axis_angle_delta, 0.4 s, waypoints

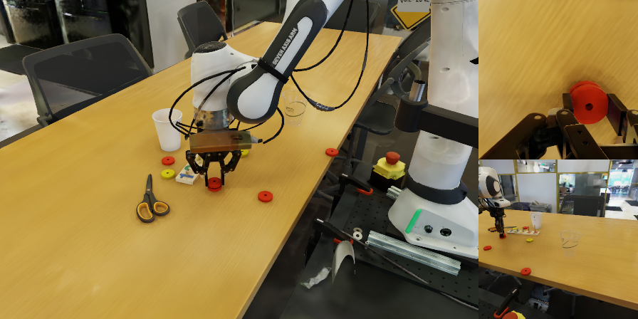R 479 206 25, 1 1 -100, 77 64 1, 37. Camera 29 830 587, 43 -72 -54, -86 -52 0

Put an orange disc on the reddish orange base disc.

position: 0.0 0.1 -0.1; rotation: -0.66 0.75 -0.08 0.9; gripper: 2.6
